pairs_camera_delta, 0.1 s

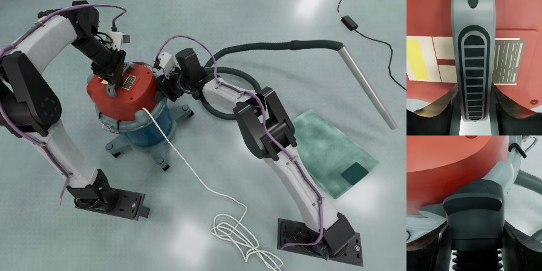R -139 -179 822, -78 -15 61, 43 -84 34, 50. L -299 -186 749, 22 22 95, 91 31 -28, 27. Camera 1000, -9 -43 -90

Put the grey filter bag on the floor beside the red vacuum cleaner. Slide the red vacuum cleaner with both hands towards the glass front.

R: position x=-33 y=-4 z=+6 rotation rx=+1.1 ry=-1.9 rz=+5.6 grip=-40 | L: position x=-19 y=-24 z=+9 rotation rx=+3.7 ry=+2.6 rz=+5.4 grip=-27
